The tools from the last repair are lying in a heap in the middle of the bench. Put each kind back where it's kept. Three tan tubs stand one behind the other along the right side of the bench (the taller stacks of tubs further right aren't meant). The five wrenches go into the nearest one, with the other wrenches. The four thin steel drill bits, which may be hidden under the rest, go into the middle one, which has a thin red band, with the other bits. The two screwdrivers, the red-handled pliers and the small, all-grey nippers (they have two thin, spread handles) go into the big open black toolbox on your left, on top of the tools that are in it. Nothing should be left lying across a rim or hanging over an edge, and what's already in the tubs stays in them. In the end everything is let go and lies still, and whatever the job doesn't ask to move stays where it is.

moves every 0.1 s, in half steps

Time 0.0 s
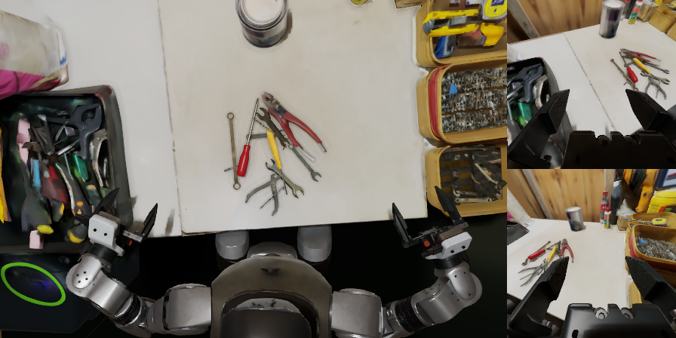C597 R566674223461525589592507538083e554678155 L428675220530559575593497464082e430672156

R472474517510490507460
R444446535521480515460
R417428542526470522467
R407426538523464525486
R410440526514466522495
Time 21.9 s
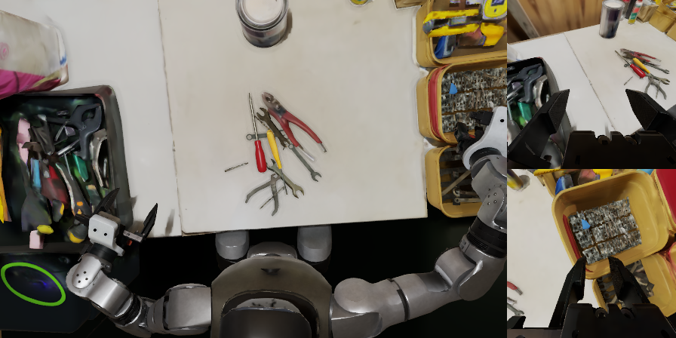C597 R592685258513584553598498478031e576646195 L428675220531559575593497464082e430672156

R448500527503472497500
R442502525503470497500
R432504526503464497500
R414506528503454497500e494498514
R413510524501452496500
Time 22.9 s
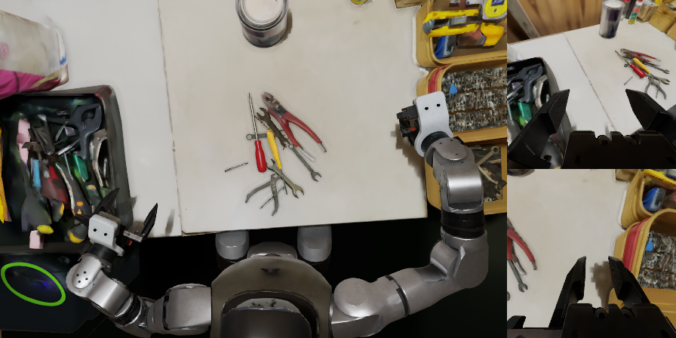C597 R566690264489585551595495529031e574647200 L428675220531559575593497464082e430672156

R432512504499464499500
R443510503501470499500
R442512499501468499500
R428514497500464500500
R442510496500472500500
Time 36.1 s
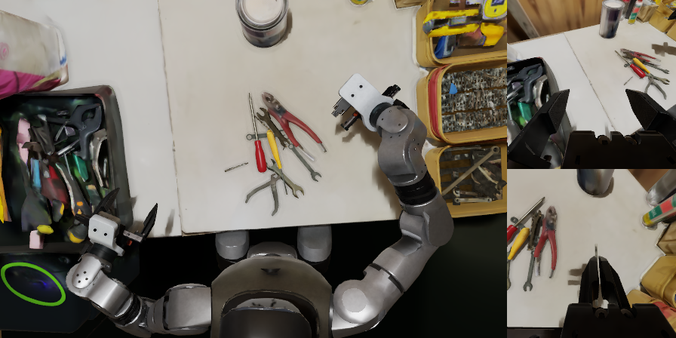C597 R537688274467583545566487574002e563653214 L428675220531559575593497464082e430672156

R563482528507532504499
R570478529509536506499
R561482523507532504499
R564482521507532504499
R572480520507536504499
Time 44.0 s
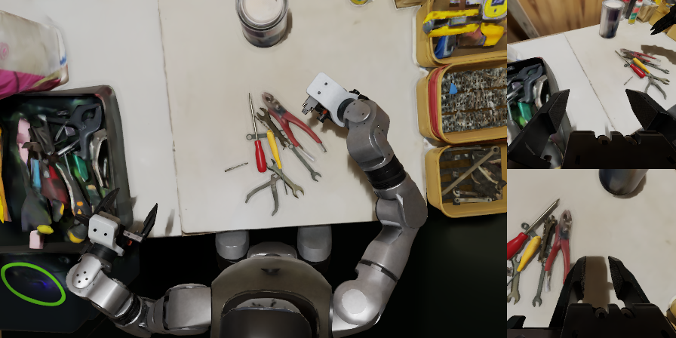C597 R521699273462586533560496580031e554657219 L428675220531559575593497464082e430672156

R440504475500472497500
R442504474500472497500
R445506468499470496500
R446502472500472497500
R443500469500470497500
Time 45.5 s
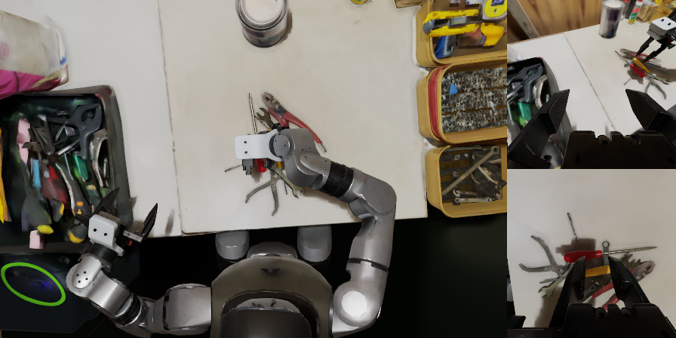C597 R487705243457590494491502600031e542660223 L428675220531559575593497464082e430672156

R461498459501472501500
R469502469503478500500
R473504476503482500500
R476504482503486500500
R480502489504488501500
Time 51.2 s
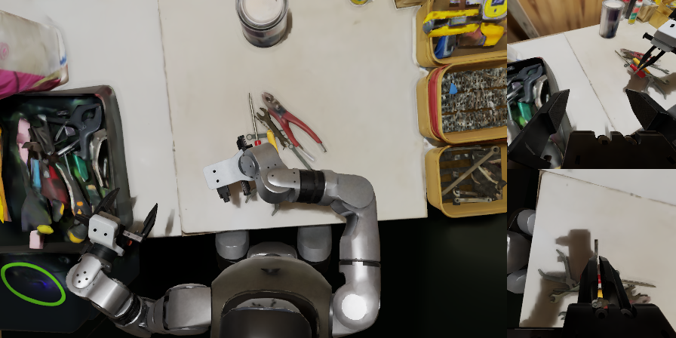C597 R475700234460590486469501595003e532657225 L428675220531559575593497464082e430672156

R534502553497530497497
R537502553497532497497
R543500556497534497497
R540500550499530499497
R544498552499532499497
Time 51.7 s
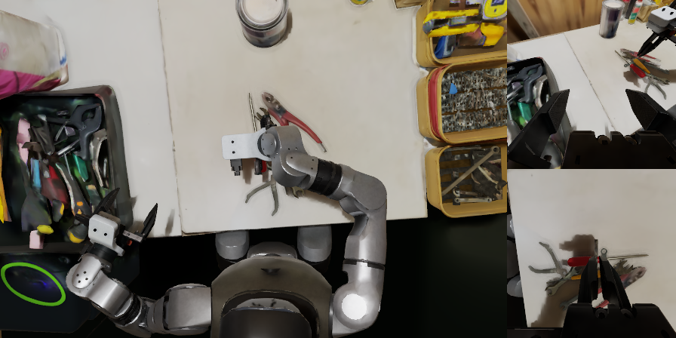C597 R483699245459591494491503600003e537657225 L428675220531559575593497464082e430672156

R549498553499534499497
R544498549500530497497
R547498546499530499497
R554496550499534499497
R553494546499532499497
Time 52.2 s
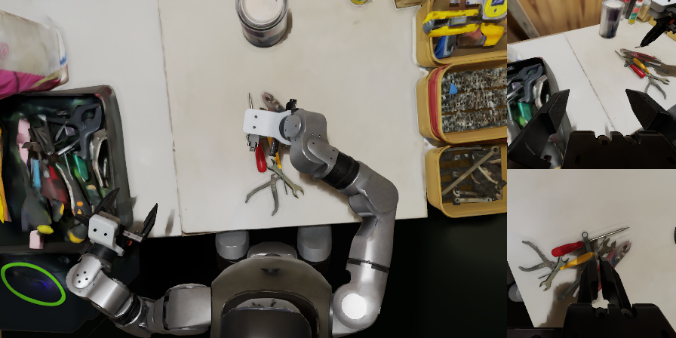C597 R495699256460592503517504599003e542655225 L428675220531559575593497464082e430672156

R554494542499532499497
R560494545500534497497
R556494540501530499497
R560494539501532499497
R565490542501534499497
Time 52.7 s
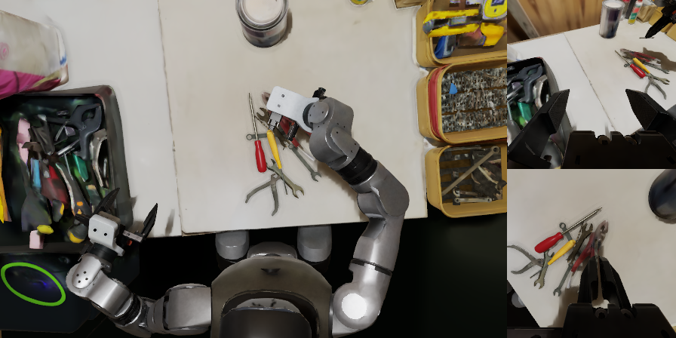C597 R507697265462592512539503592003e545654224 L428675220531559575593497464082e430672156

R561492538501532499497
R564490535501532499497
R567486535503534500497
R565488530501532499497
R565488528503532500497
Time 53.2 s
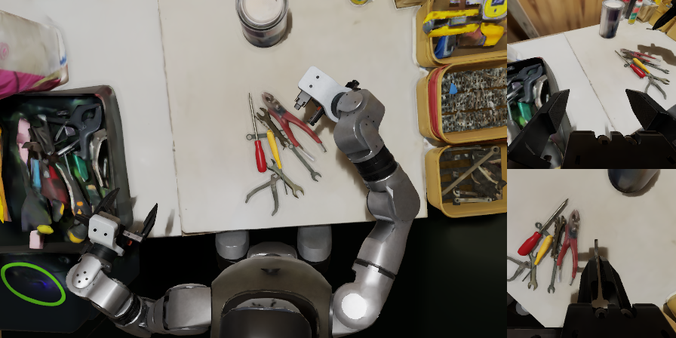C597 R519695271466592521558503581003e549652223 L428675220531559575593497464082e430672156

R574488528503534500497
R568486528503530500497
R571488522501532499497
R577486522504534499497
R570482520504530499497
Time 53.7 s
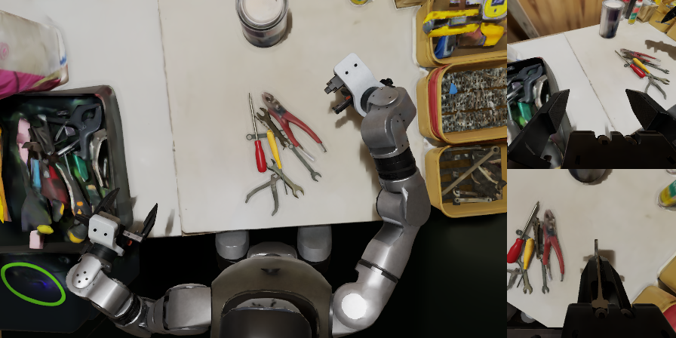C597 R535692277472591531577502564003e553650222 L428675220531559575593497464082e430672156

R571484516504532499497
R578484515504534499497
R571482513506530497497
R575486509503532497497
R581484506503534497497
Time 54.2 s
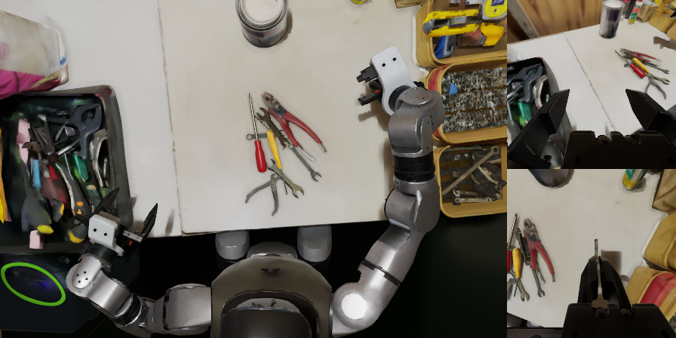C597 R547689279478590538588502547003e555648221 L428675220531559575593497464082e430672156

R578484506504532496497
R579484502504532496497
R582482499507534496497
R578482498506532494497
R579484494504532496497
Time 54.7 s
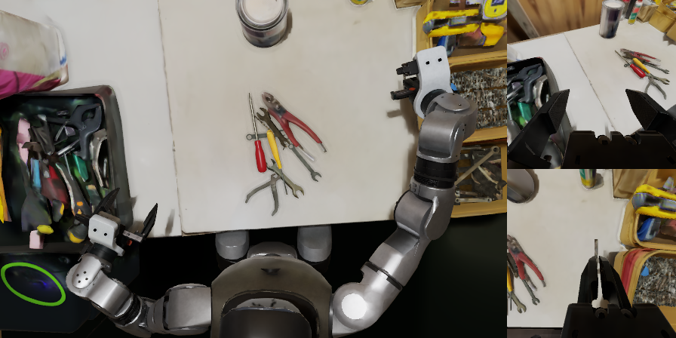C597 R564686279489588546598501522003e559646219 L428675220531559575593497464082e430672156

R583488486501534496497
R581484489504532496497
R575484486504530496497
R580484481504532496497
R576486479503530494497
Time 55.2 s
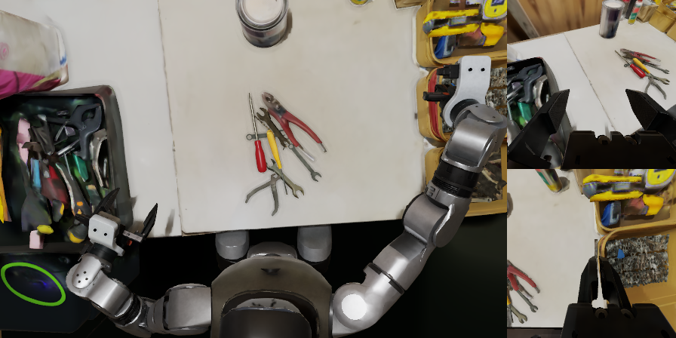C597 R578683276499587549600502500003e561643217 L428675220531559575593497464082e430672156

R575488475503532494497
R579488471503534494497
R575490470501530496497
R568518468499528496497
R568536468499528496497
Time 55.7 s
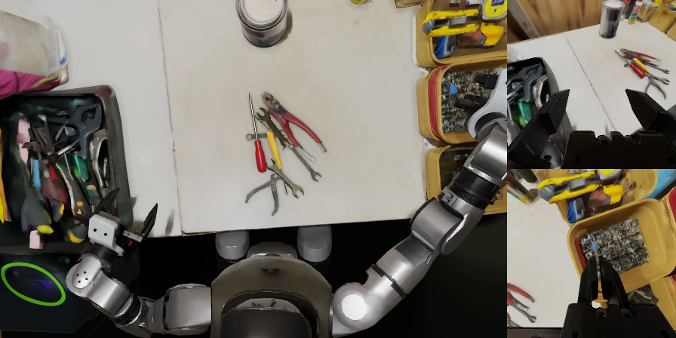C597 R594683271511586550597501476003e564642215 L428675220531559575593497464082e430672156

R561538472500524494497
R538552481500514497497
R521566487500506494497
R513558493
R503536503504500496497
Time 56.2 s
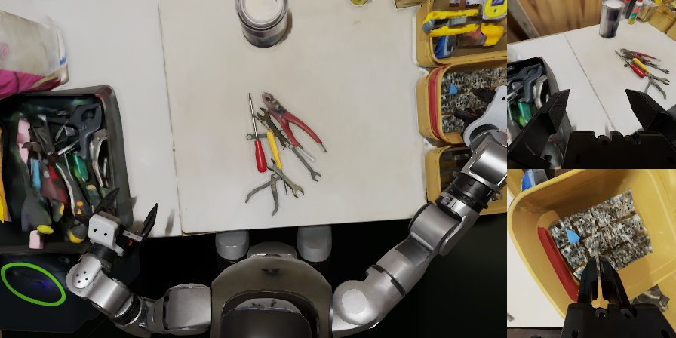C597 R600696266517587547594500466003e566648213 L428675220531559575593497464082e430672156

R504528504
R506520500
R504508501
R507502496499500496515
R506500497497500497515
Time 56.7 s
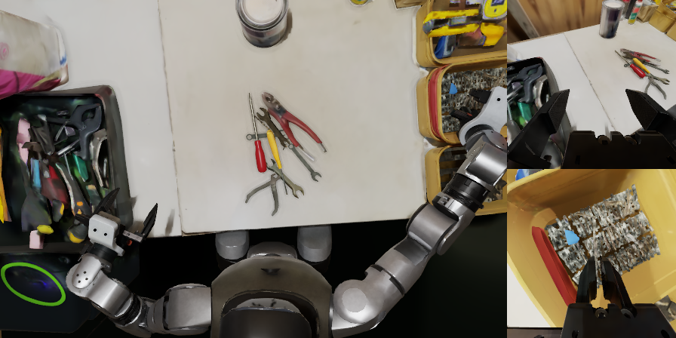C597 R600700267517585549594501466011e566651212 L428675220531559575593497464082e430672156

R506500497497500497511
R507500496
R506502494
R503500497e500508497
hold
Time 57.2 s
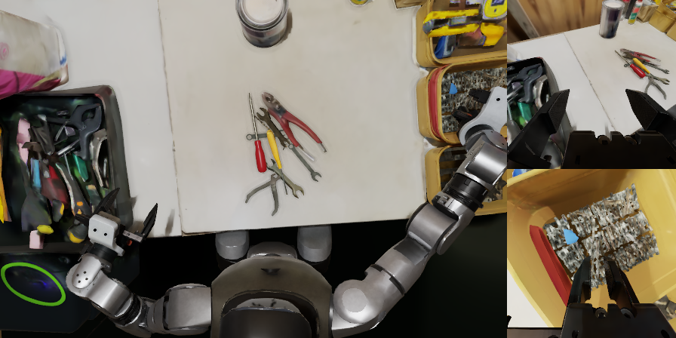C597 R600700266518586549594500466017e566650212 L428675220531559575593497464082e430672156

R501474501
R500450500
R499430499
R503420497
R491416494
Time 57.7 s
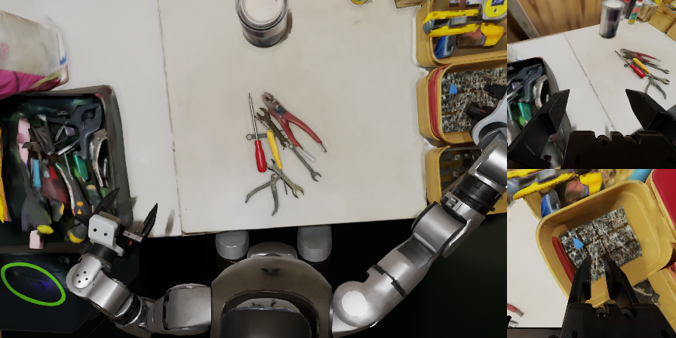C597 R600688268517585550594501466017e566645213 L428675220531559575593497464082e430672156

R484418487
R487448487
R491476494
R500498497
hold
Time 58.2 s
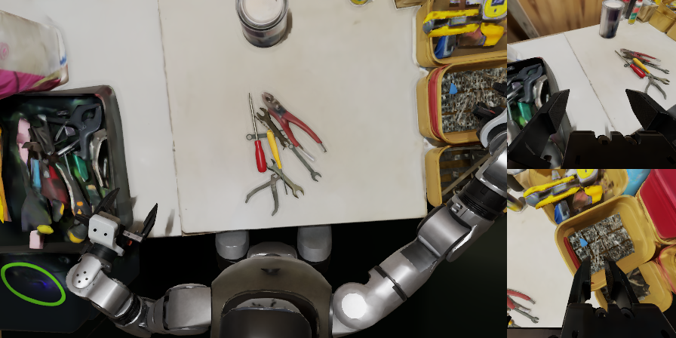C597 R598678266517586548594500466017e566641213 L428675220531559575593497464082e430672156

hold
hold
hold
hold
hold
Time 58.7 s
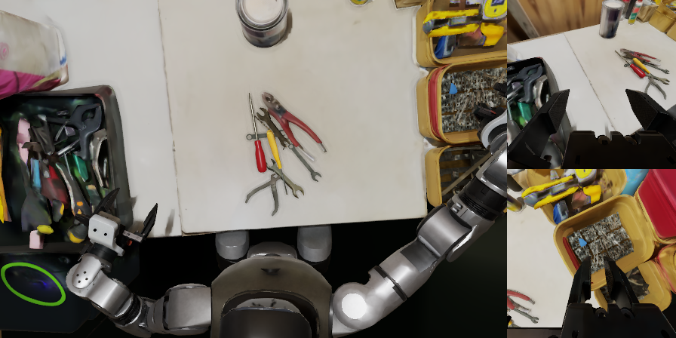C597 R598678266518586548594500466017e566641213 L428675220531559575593497464082e430672156

L501500501e500500500
L503502506501504499500e499502504
L510504513503508497500e499506510
L516506518503512497500e499510516
L523508525506516497500e499512521
L526510531506518497500e500514525
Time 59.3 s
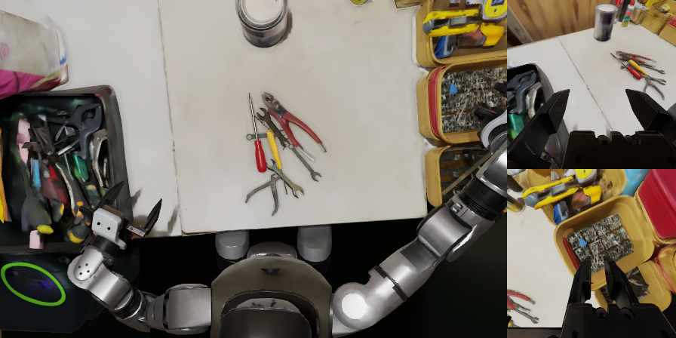C597 R598678266518586548594500466017e566641213 L432676224538556574590496457082e430673159

L533512538507524496500e500516531
L539514541508526497500e500518537
L547516543508530500500e502518541
L557516547508534500500e502518547
L567516549508540500500e502516552
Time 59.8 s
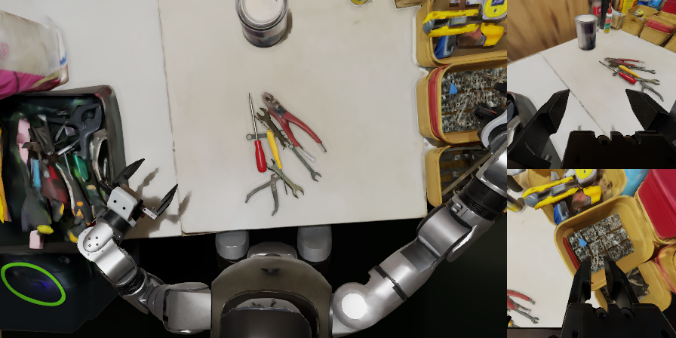C597 R598678266518586548594500466017e566641213 L441678234554549568579498438082e430677168

L574516547511544503500e503514554
L584514546511548506500e506512557
L592514543514550508500e508510561
L599514539514554511500e509508565
L604514531516556515500e512504565
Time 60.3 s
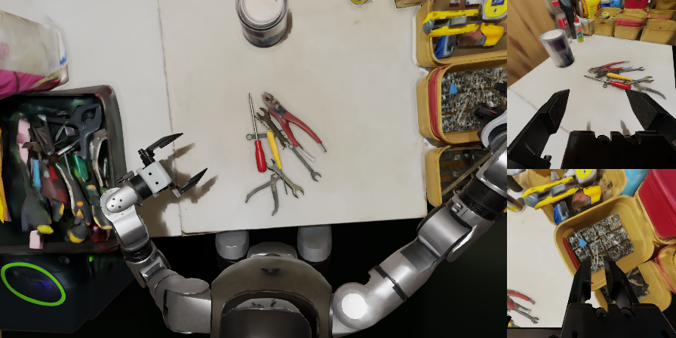C597 R598678266518586548594500466017e566641213 L458680243572546552555508417082e431680180

L609516523516558518500e513500566
L612518514519560521500e515496565
L610520507520562525500e516490566
L606522500522564529500e518486568
L600526492523564531500e519482566
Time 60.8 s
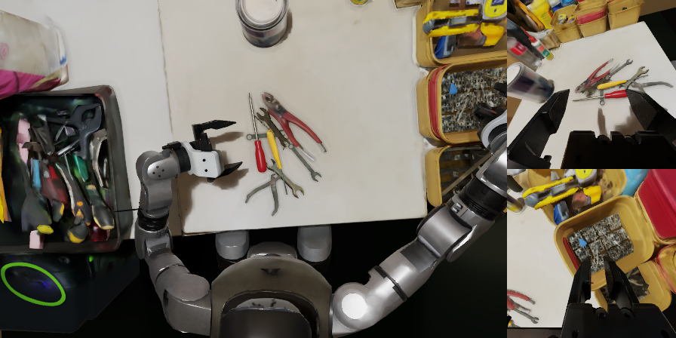C597 R598678266518586548594500466017e566641213 L482684247581555522507527404082e435678196

L592532483523564534500e520478562
L580536478524564538500e520476559
L568538477527562541500e522472558
L556544474526562542500e522468555
L541544478526560542500e522466552
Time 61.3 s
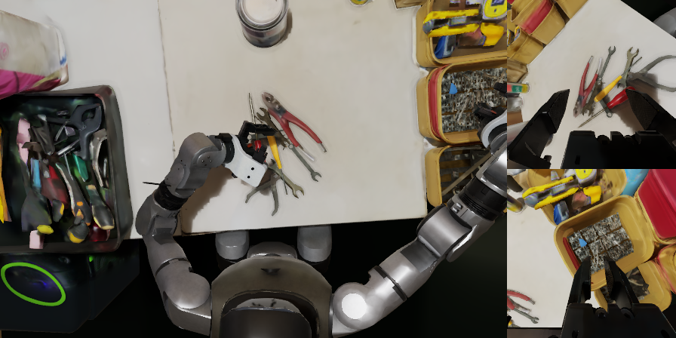C597 R598678266518586548594500466017e566641213 L497692243566575498455538419082e439672208

L527546481526558545500e522464546
L513546484526554545500e522464544
L498542490526552545500e520462539
L487542493523548545500e520462534
L479536502522546544500e519462530
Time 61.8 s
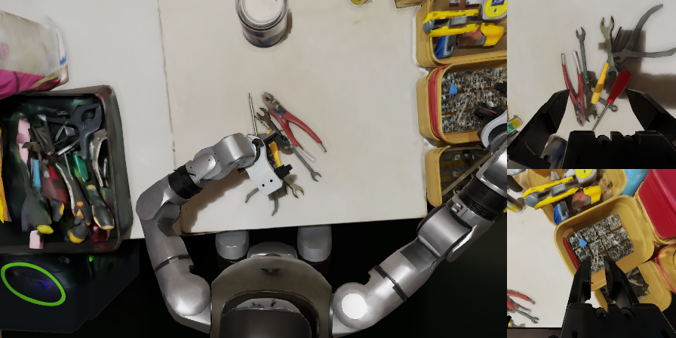C597 R598678266518586548594500466017e566641213 L497702240535593492418527450082e443664217

L473530507520542542500e519464527
L469524512519536538500e516466524
L468518516517532534500e514468520
L468512516514528531500e511472517
L471506522514522525500e511474514
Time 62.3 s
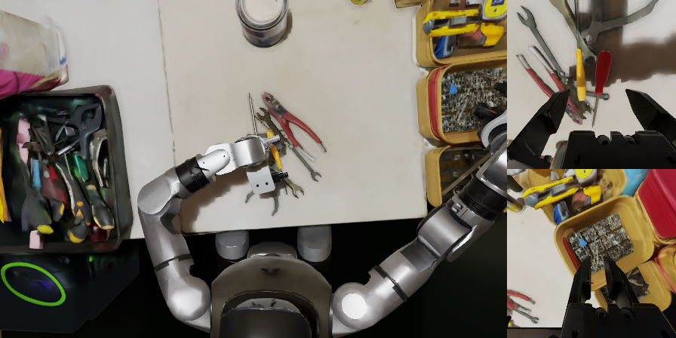C597 R598678266518586548594500466017e566641213 L489708241507600497404506474082e445658221

L476500519513518521500e510478513
L483496517511514517500e509482508
L492494514509510511500e507486507
L499490513507506504500e506490506
L506488511506504500500
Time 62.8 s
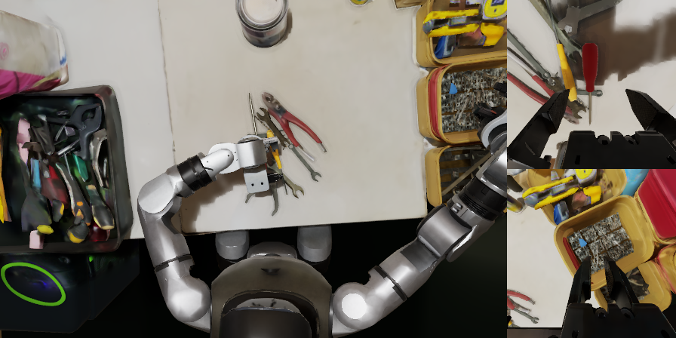C597 R598678266518586548594500466017e566641213 L485710242498600500402498481082e446656222

L507486513
L507486513
L507486513
L507490510
L504494507
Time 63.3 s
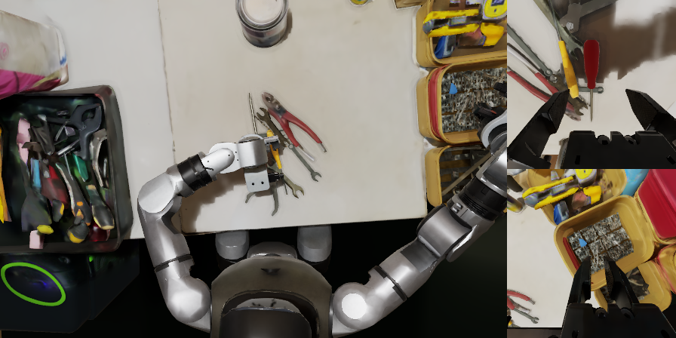C597 R598678266518586548594500466017e566641213 L486709243498600502402498482082e446656222

L504496504
L503498503
hold
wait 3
L503506500500500500460
L504512499500500500460
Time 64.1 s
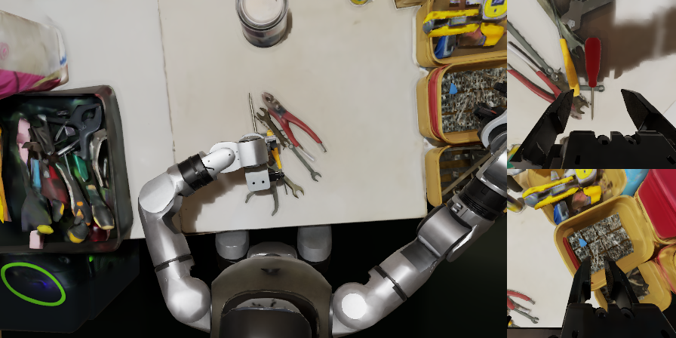C597 R598678266518586548594500466017e566641213 L486709244498600503402498482059e447655223

L507516499500500500464
L506520497499500501483e509490506
L506524494499500501494e510488507
L501526493
L503526489
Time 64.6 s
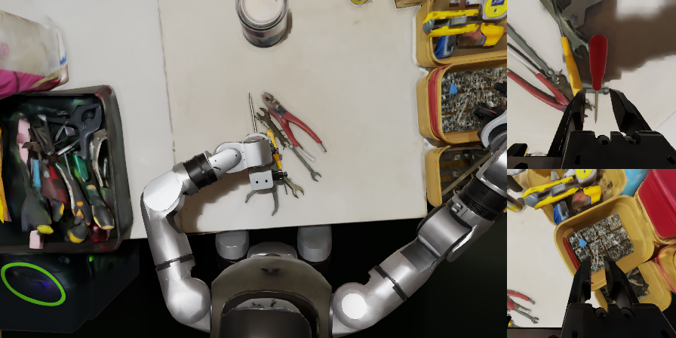C597 R598678266518586548594500466017e566641213 L488712244498600504401498483033e449654224

L500522492
L497528492
L497534492
L497532494
L497528494
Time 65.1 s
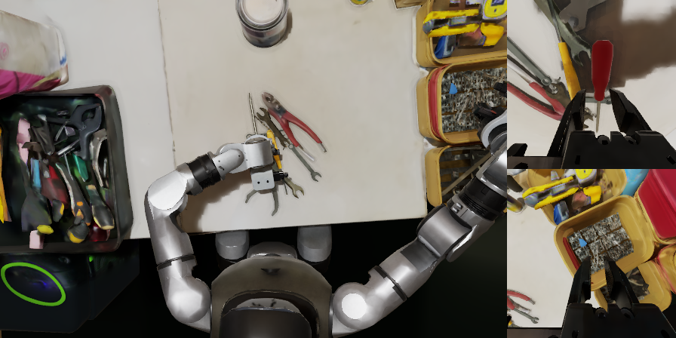C597 R598678266518586548594500466017e566641213 L489717243498600503401499483033e450657223

L496518496
L496512496e501496501
L496508496499498501467e500494503
L494506494497498503467
L497506492496498501480
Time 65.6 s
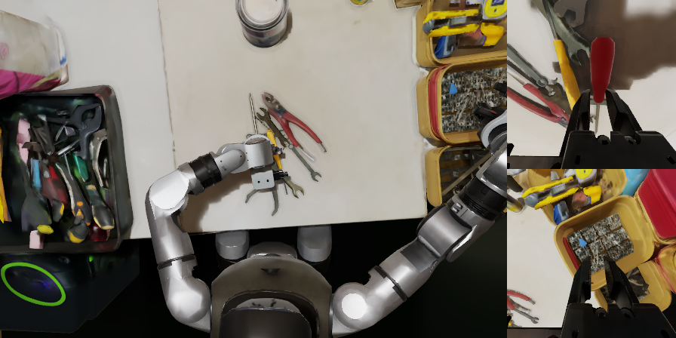C597 R598678266518586548594500466017e566641213 L488718244498600504402498483020e450656223

L497506492497500500481
L497504494497500500481
L497484494
L497464494
L500426497
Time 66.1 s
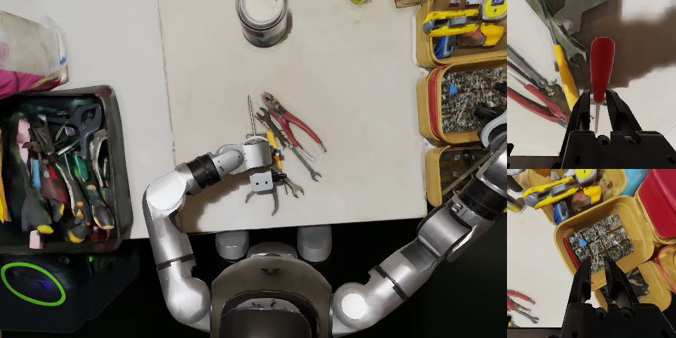C597 R598678266518586548594500466017e566641213 L487715242497600502402497483020e449654224

L506398503
L507384501
L510382498e493420504
L506422500e497440503
L501466496
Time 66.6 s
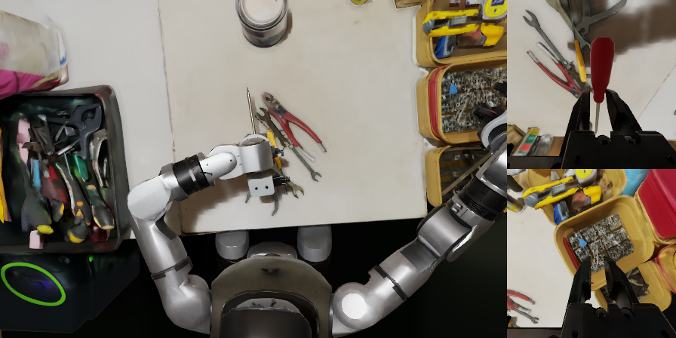C597 R598678266518586548594500466017e566641213 L488694243498600504401499483020e447641225

L500500494
hold
L500496503
L500496503
L500496503
L500498503
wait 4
L492494511501486496490e490498496
L466482540504454487490e467494485
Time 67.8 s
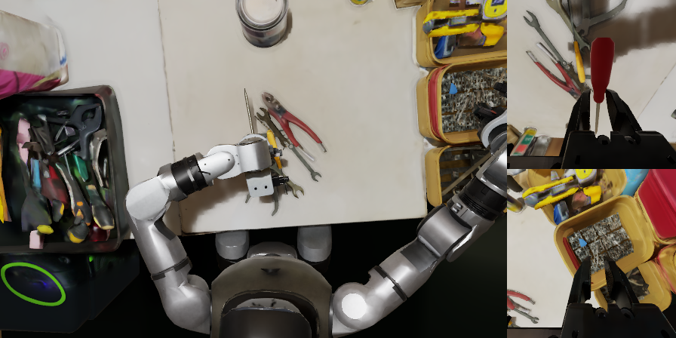C597 R598678266518586548594500466017e566641213 L487693244499600503403500477020e445641223

L426464573507414476490e439490471
L386448596512384467490e422486454
L361436596518374464490e422482443
L368440575519388469490e439484445
L403456545515422479490e460488461
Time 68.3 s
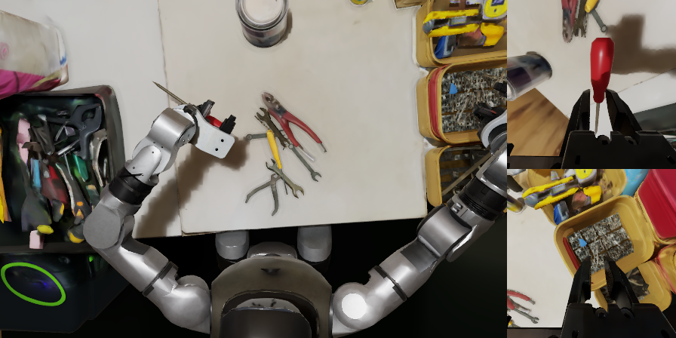C597 R598678266518586548594500466017e566641213 L460683261510598519452522415020e431638214

L451478522508460489490e483494480
L489492509503488494490
L501498504
hold
hold
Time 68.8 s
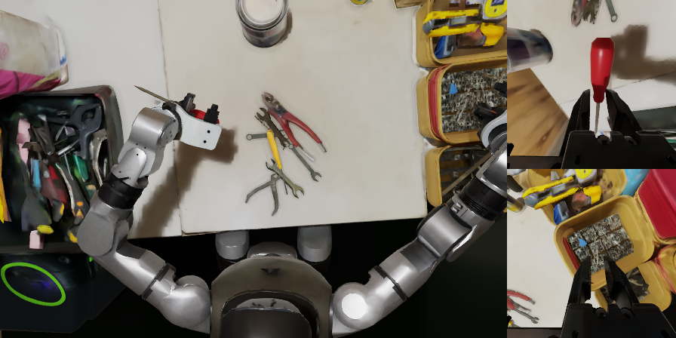C597 R598678266518586548594500466017e566641213 L456681263511597523463525411020e429637212

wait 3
L493500504501496501490e500500500
L472500514501480501490e499502499
L441500526504460501490e497506497
L406502534506436503490e494510494
L369502534507416504490e493512493
L339502524509400506490e491514492
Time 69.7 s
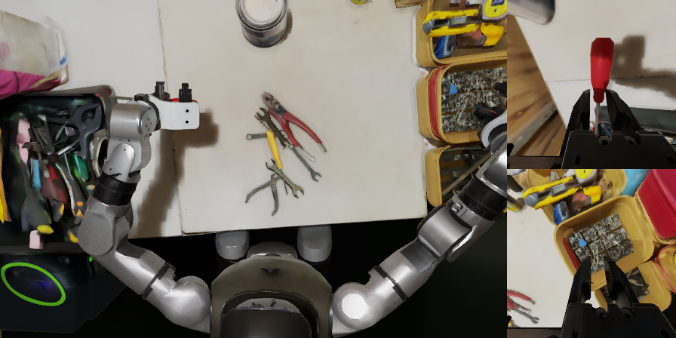C597 R598678266518586548594500466017e566641213 L440682268501596527500527404020e428639211

L319502505507388507490e490514490
L306504478507380510490e490514490
L307506448504376510490e490514487
L311506419503374511490e489514486
L332506397503380511490e490514487
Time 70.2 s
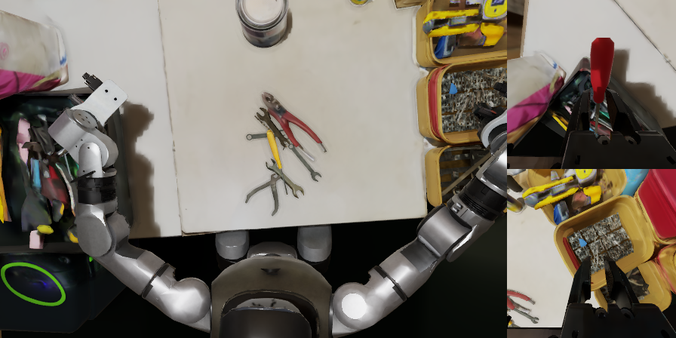C597 R598678266518586548594500466017e566641213 L406683263477595521567532433020e426642209

L352504383502386513490e489512486
L380502380500398514490e490510487
L408502391497414514490e493508490
L433500406496434513490e494506492
L455498434496456510490e497504494
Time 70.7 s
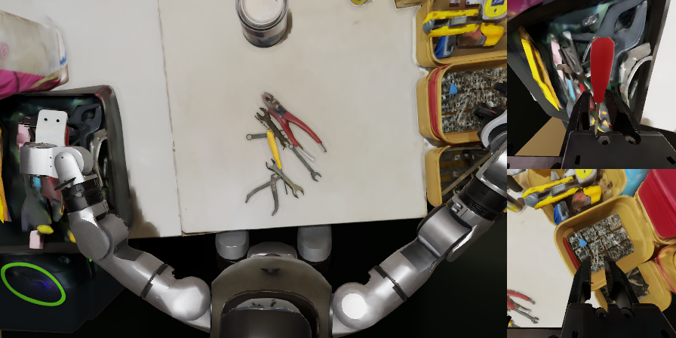C597 R598678266518586548594500466017e566641213 L383685240463593499593537496020e425645207

L473498462494478509490e497502494
L483494480494492509490
L487496487494498509490
L489496489493500507490
L487496487493500507490
